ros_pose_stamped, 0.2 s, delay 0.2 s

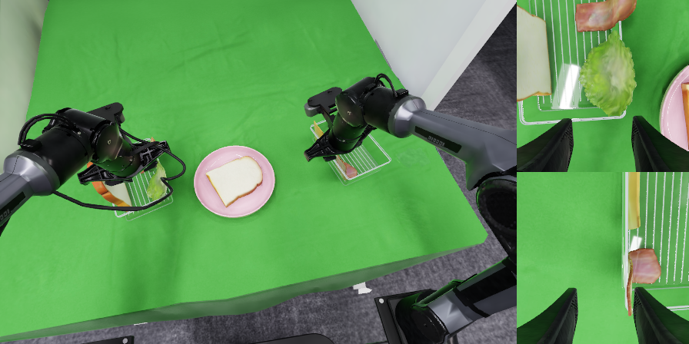R 351 -232 128, 20 -7 -98, 26 -96 12, 37. L 354 197 164, 30 4 -95, 25 -97 4, 40. Camera 11 1 692, 49 -8 -87, -17 -99 0
right_pose: {position: {x: 0.3512, y: -0.2318, z: 0.1284}, orientation: {x: 0.985, y: 0.138, z: 0.095, w: 0.047}}
right_gripper: {position: 0.0372}
left_pose: {position: {x: 0.3539, y: 0.1966, z: 0.1636}, orientation: {x: 0.979, y: 0.130, z: 0.155, w: 0.001}}
left_gripper: {position: 0.0395}

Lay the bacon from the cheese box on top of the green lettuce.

right_pose: {position: {x: 0.3428, y: -0.2473, z: 0.1330}, orientation: {x: 0.982, y: 0.136, z: 0.093, w: 0.090}}
right_gripper: {position: 0.0362}
left_pose: {position: {x: 0.3696, y: 0.1794, z: 0.1403}, orientation: {x: 0.980, y: 0.139, z: 0.143, w: -0.007}}
left_gripper: {position: 0.0394}
